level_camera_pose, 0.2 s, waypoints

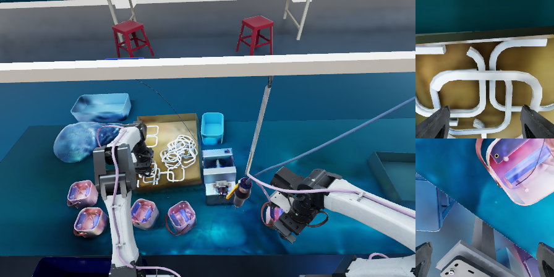R 245 714 274, 1 100 0, 76 0 65, 89. L -296 814 574, 1 100 -1, -8 1 100, 59. Camera 854, -2 73 68, 100 3 0
R561678319501600500576500565089 L426704393501600499492501600059

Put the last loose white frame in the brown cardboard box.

R561678318501600500576500565090 L426705393501600499491502600059
